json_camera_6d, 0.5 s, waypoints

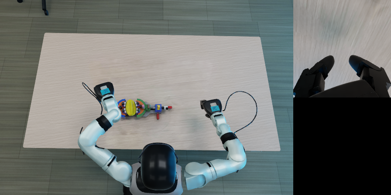R 314 74 1082, -3 28 96, -41 -88 25, 28, tips -11 64 126, -11 99 124, -47 42 56. L -183 -7 987, -2 29 96, -16 -95 28, 21, tips 10 66 126, 11 95 129, 46 40 54. Camera 1200, 1 -30 -95
{"right": {"position": [0.314, 0.074, 1.082], "rotation": [-0.910, 0.389, -0.142, -0.413, -0.876, 0.248], "gripper": 0.028, "thumb": [-0.011, 0.064, 0.126], "index": [-0.011, 0.099, 0.124], "middle": [-0.047, 0.042, 0.056]}, "left": {"position": [-0.183, -0.007, 0.987], "rotation": [-0.987, 0.148, -0.068, -0.162, -0.945, 0.283], "gripper": 0.021, "thumb": [0.010, 0.066, 0.126], "index": [0.011, 0.095, 0.129], "middle": [0.046, 0.040, 0.054]}}

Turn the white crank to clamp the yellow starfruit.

{"done": true}
